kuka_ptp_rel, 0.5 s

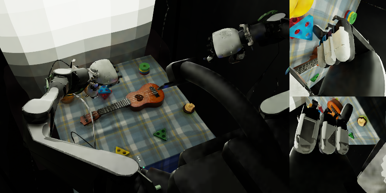R joints -27 -27 75 -90 62 -16, 414 -367 153, 1 0 -100, -45 -90 -1, 57, tips 40 116 72, 44 37 85, 26 79 3, 39 82 -12, 57 74 -22. L joints 23 -88 110 88 -47 12, 566 57 34, 5 -5 -100, 25 -97 6, 45, tips 23 -107 82, 23 -41 88, 19 -76 14, 35 -75 4, 52 -75 -7. Camera -245 248 857, 62 -29 -73, -42 -91 0

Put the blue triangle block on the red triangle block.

R: GRIP(60.6)
L: PTP_REL {A1 1.03, A2 -0.91, A3 1.31, A4 -1.22, A5 -0.47, A6 1.22}
L: GRIP(36.9)
